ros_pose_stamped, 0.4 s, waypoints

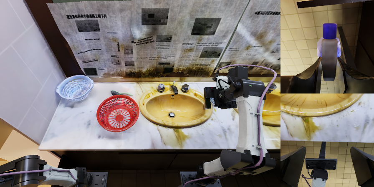R 276 -352 306, 48 2 -88, 2 -100 -1, 87. L -95 546 -83, 0 24 -97, 100 -9 -3, 28. Camera -129 30 888, 65 -1 -76, -1 -100 1
right_pose: {position: {x: 0.2762, y: -0.3516, z: 0.3061}, orientation: {x: -0.969, y: -0.008, z: -0.247, w: 0.008}}
right_gripper: {position: 0.0870}
left_pose: {position: {x: -0.0947, y: 0.5456, z: -0.0829}, orientation: {x: -0.734, y: -0.668, z: -0.081, w: 0.092}}
left_gripper: {position: 0.0275}

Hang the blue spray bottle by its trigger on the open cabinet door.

right_pose: {position: {x: 0.2761, y: -0.3515, z: 0.3062}, orientation: {x: -0.969, y: -0.008, z: -0.247, w: 0.008}}
left_pose: {position: {x: -0.1084, y: 0.5614, z: -0.1363}, orientation: {x: -0.711, y: -0.690, z: -0.093, w: 0.094}}
left_gripper: {position: 0.0000}
